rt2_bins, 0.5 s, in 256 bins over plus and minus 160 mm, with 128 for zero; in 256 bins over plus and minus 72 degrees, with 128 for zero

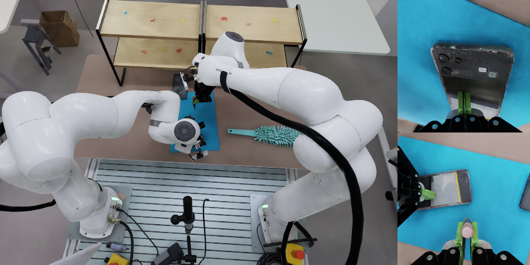R 415 -7 133, -16 39 -91, 93 38 0, 10. L 320 3 26, 44 -5 -90, -42 87 -26, 0. Camera -170 -28 1041, 43 0 -90, 4 -100 2

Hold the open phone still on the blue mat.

0 126 73 230 83 94 153 255 128 128 128 128 128 128 254
